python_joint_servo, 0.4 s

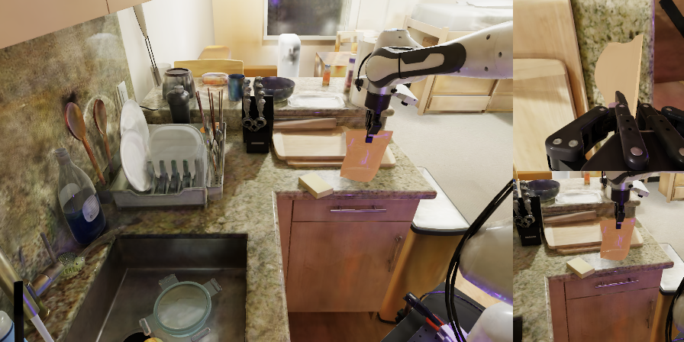R joints -75 40 55 -88 -33 110 -62, 574 -376 162, 1 1 -100, -72 69 0, 10. Camera 32 510 656, 67 -50 -55, -60 -80 0
arm.servo_j([-1.305, 0.696, 0.953, -1.532, -0.576, 1.925, -1.089])
arm.gripper.move(0.010)

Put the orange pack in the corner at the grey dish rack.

arm.servo_j([-1.263, 0.629, 0.975, -1.450, -0.516, 1.802, -1.049])
arm.gripper.move(0.000)
